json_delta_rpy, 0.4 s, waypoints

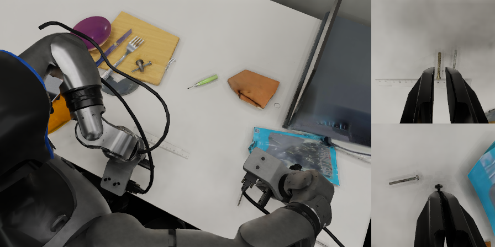R 264 -254 38, -4 39 -92, 100 4 -2, 2. L 156 -6 39, 13 3 -99, -20 98 0, 11. Camera 68 -202 756, 28 21 -94, 60 -80 0

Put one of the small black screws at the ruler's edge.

{"right": {"position": {"x": 1.6, "y": -1.3, "z": 2.0}, "rotation": {"roll": -0.5, "pitch": -0.2, "yaw": 0.5}, "grip": 0.00}, "left": {"position": {"x": 1.2, "y": -0.2, "z": 1.9}, "rotation": {"roll": 0.3, "pitch": -0.2, "yaw": 0.2}, "grip": 0.12}}
